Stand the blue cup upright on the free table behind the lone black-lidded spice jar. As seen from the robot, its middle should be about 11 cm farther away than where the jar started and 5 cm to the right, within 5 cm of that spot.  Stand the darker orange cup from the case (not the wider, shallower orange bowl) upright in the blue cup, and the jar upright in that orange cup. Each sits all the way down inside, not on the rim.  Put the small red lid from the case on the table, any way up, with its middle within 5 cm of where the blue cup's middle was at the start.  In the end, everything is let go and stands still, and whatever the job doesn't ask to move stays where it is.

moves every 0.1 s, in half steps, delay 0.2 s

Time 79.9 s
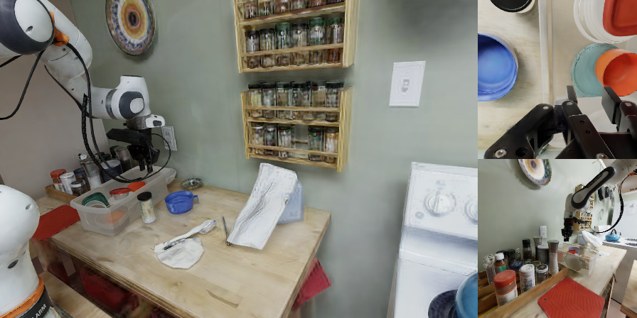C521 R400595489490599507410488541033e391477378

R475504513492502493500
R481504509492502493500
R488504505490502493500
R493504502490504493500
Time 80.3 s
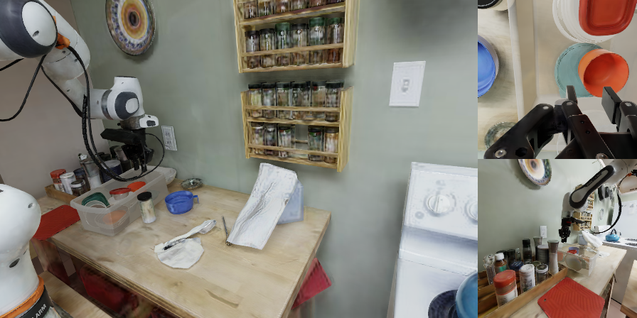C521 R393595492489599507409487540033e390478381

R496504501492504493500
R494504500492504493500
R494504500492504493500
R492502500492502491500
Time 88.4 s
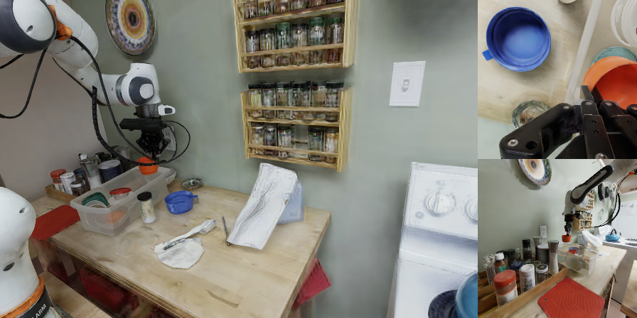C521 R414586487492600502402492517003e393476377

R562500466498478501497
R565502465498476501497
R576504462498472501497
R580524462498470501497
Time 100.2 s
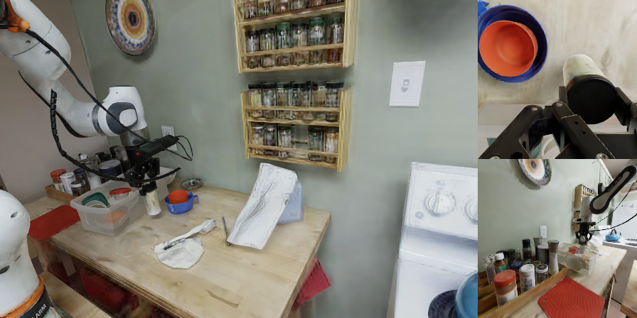C521 R413601456502600500457501410049e386470360

R487480496
R488478498
R489480501
R493486502
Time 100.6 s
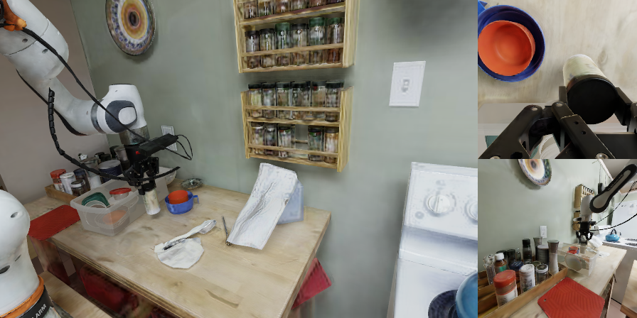C521 R412600455501600499458500409049e385470358

R493494502
R495502503
R497504503
R498506501
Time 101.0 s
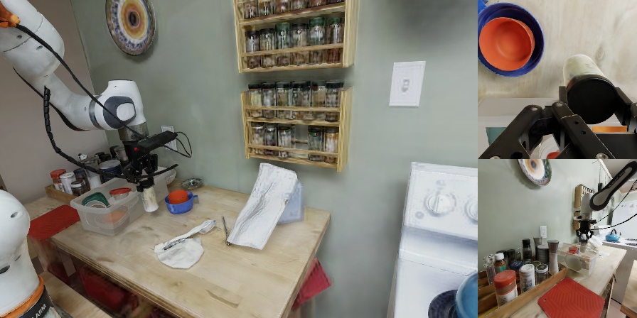C521 R412597455500600500458500409049e384469357

R499506502
R499506502
R499506502
R499506502
R499504502
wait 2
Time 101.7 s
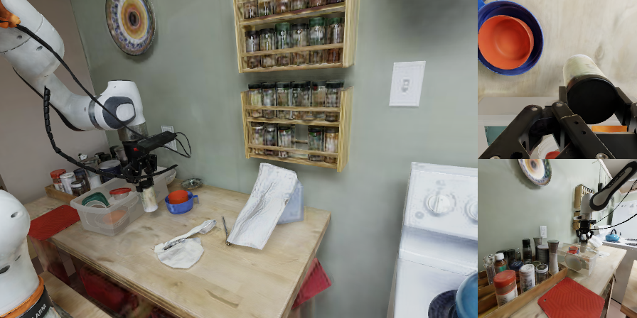C521 R411598455500600499458499409049e384469357

hold
R506474508
R512450514
R531442530
R551440540
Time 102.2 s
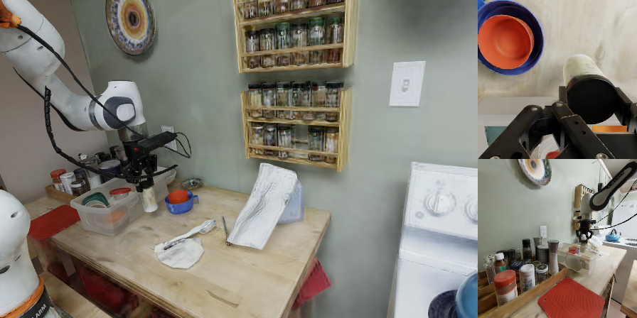C521 R411597455500600499458499409049e385469357

R549456531
R561476539
R568494545
R574504552
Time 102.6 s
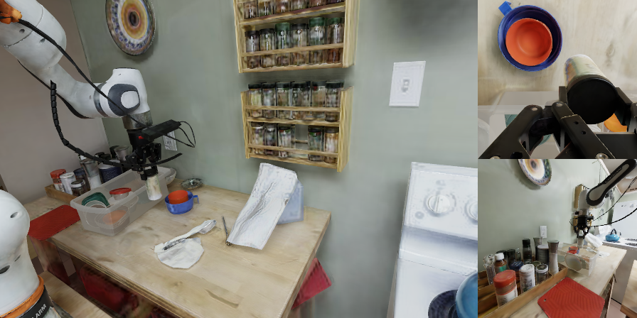C521 R415589461500600501457501410049e386469358

R579508555
R581510556495496496490
R570514546495496496490
R557520534495496496490
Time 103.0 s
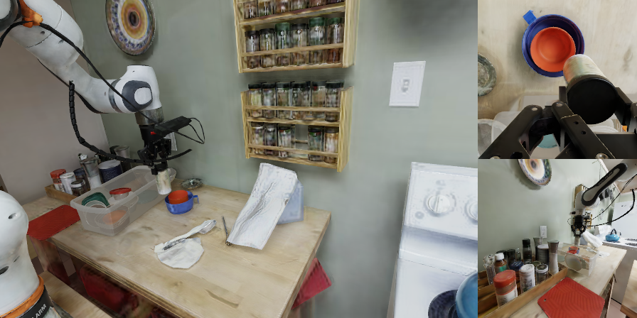C521 R423588469498600502456501410049e390471364

R542528519495496496490
R533532510495496496490
R527544502497496495490
R525550499497496495490
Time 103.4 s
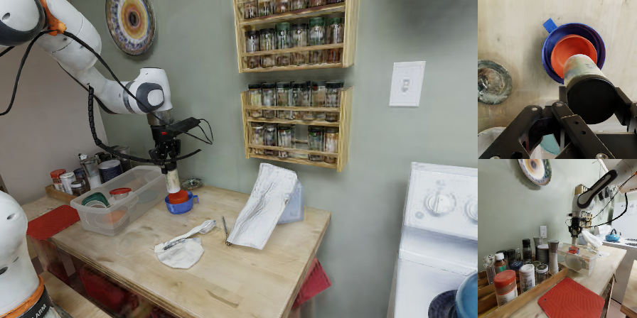C521 R428591474498600501456500410049e395474371

R525548501500496494490
R523544501500496494490
R523538501502496492490
R521532498502496492490
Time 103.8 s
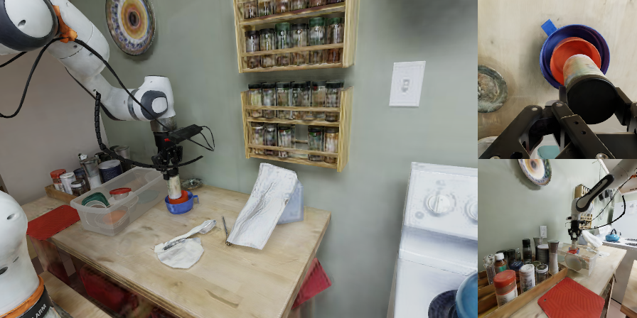C521 R429598474497600499456498410049e397476375

R522528496502498492490
R521524494502498492490
R521518494502498492490
R519518493500498492490
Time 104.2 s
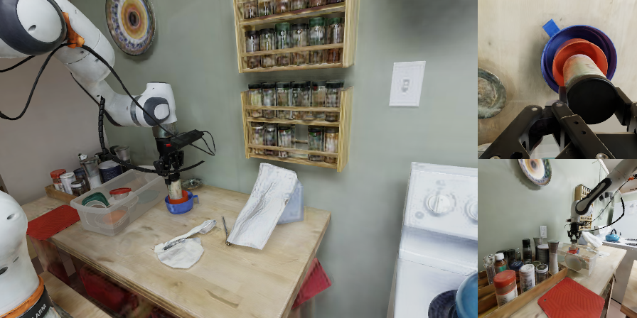C521 R429603475497600499457498410049e398477377

R519520493500498492490
R519520493502498492490
R519516493502498492490
R517510493502498492490
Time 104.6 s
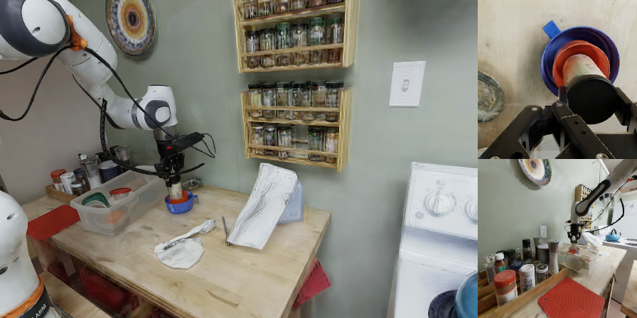C521 R429605475497600499457498410049e399478378

R517506491502498492490
R517502491502498492490
R517502491502498492490
R513502491500500494490
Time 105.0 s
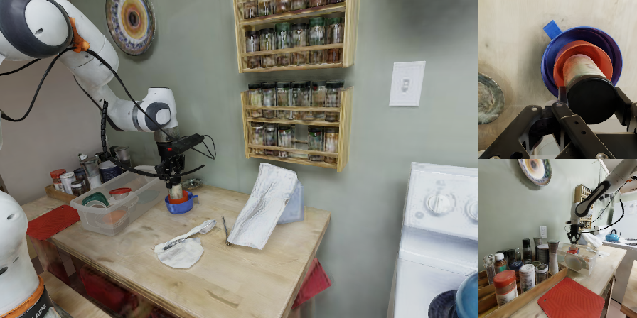C521 R430606475497600499457498410049e399478379

R509500492
R504496495
R502496494
R501496496
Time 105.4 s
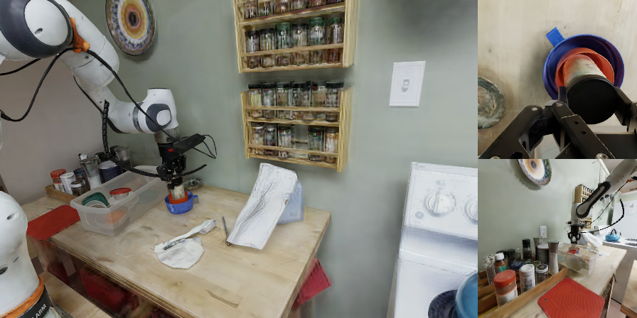C521 R431607475500600500458500409049e399478379

R501496496
R501496498
R498498499
hold
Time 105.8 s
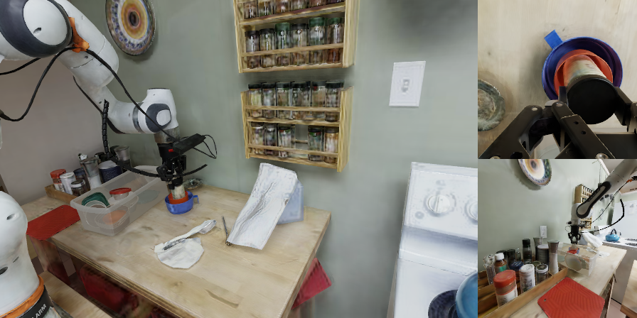C521 R432607474500600499457500410049e399478378

hold
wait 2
R498498501500500500539
R498498501500500500539
R498474501500500500539
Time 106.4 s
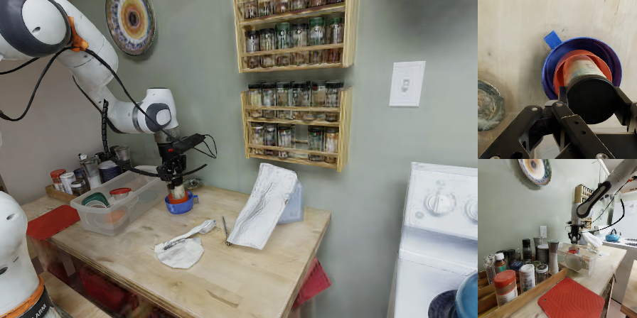C521 R432607474500600500457500410049e399478378

R498452501500500500530
R488436498498498501522
R476428495493498502513
R446444498491498503500
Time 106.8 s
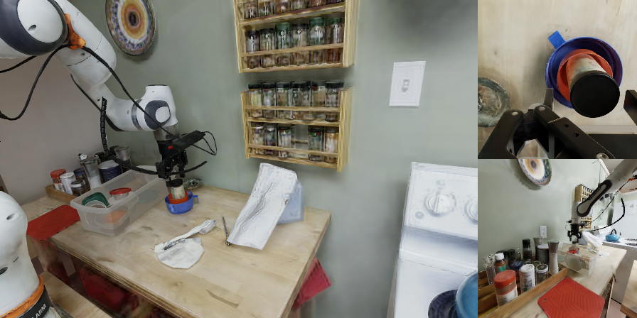C521 R432603475501600501457501410079e398477376

R420466501488498505500
R422486504488498505500
R415500504486498504500
R413504503486498504500
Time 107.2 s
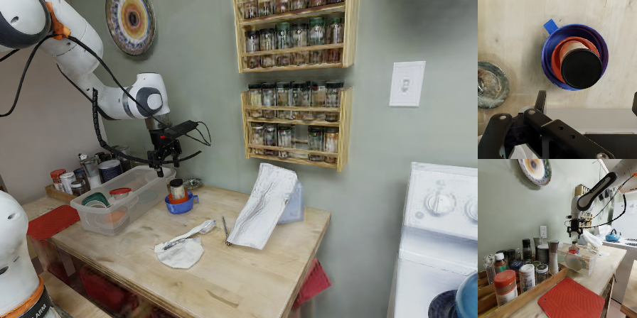C521 R426594474502600499458500409087e394475372

R411504505484498504500
R407502505485496502500
R404500507485496502500
R405502509485496502500
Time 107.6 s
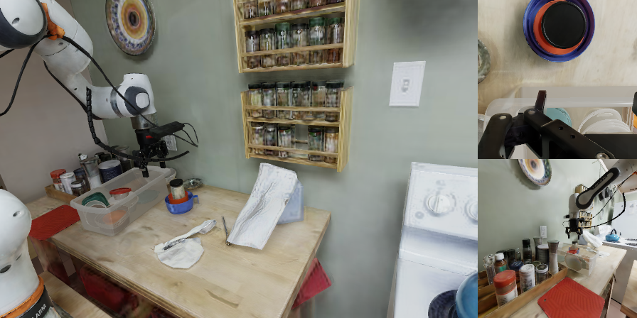C521 R413594475501600494459495409087e392474373

R405506509485498502500
R407510510483498501500
R413514511485498502500
R436516512487498502500
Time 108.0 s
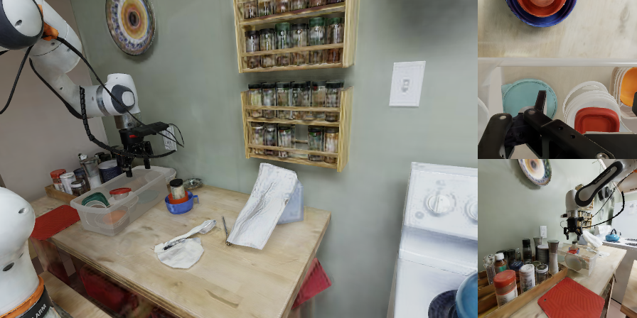C521 R398594475501599490461491408087e389474374

R446518513487498502500
R457520512487498502500
R459520513489498503500
R461520513489498503500
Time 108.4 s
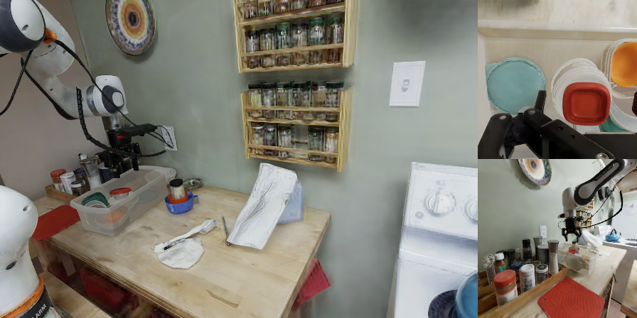C521 R388594475502599486462488408087e388475376

R466518511489498503500
R474514511491500502500
R478514510491500502500
R479514508491500502500
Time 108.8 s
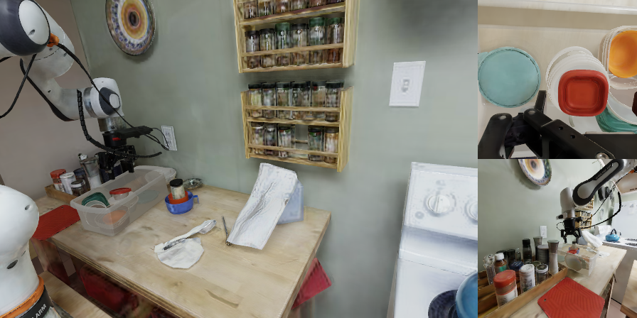C521 R383596475502599484462486408087e387476378

R477516508491498502500
R476516510491498502500
R479514508491498502500
R485512508491500502500
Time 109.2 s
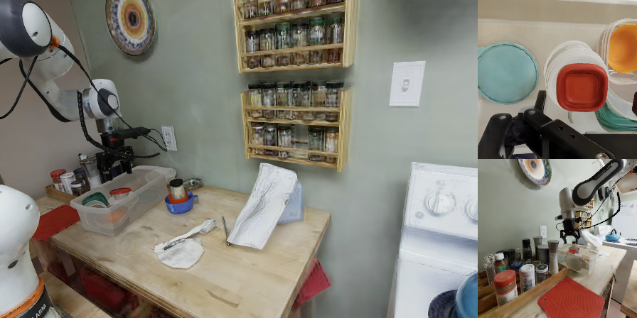C521 R380597476502599483462485409087e387477379

R489510507491500502500
R491510508493500502500
R493508508493500502500
R493508508493500502500
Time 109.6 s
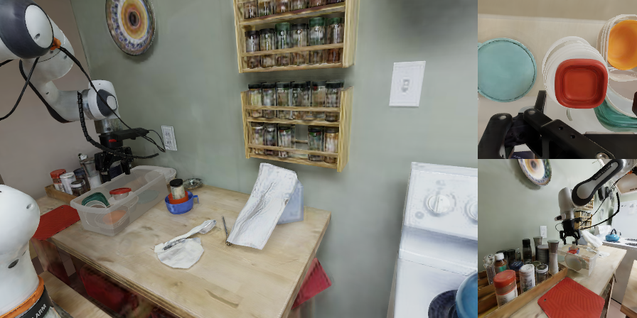C521 R379597476502598482462484409087e387477380

R493508508493500502500
R494508507
R497506503
hold
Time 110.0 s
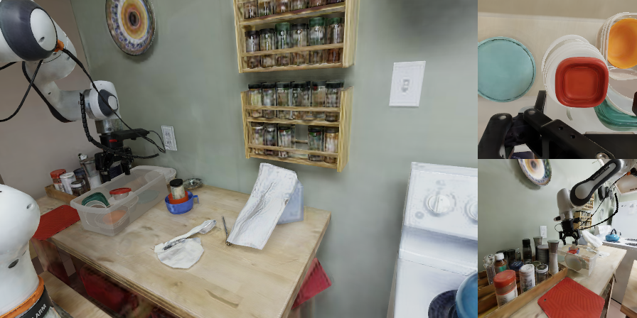C521 R378598476501598480463482409087e387478382

hold
R501496498
R501494496
R501496496
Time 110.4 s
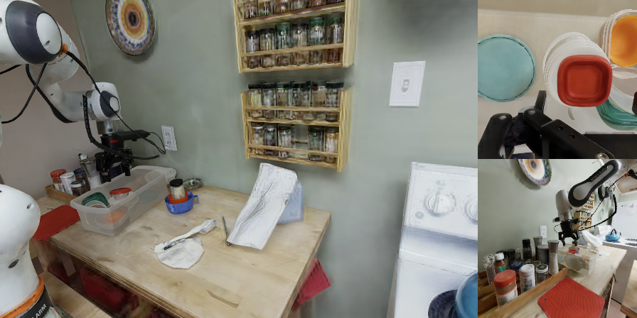C521 R378599477501598479463481409087e388479384

R501496496
R501496496
R501496496
R501496496
R501496496
R501498496
R501500496
R501502496
R501502496
R501502496
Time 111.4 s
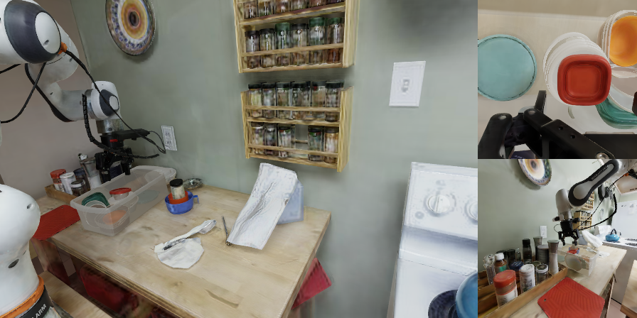C521 R378598477501598479463481409087e388479383

hold
hold
hold
hold
hold
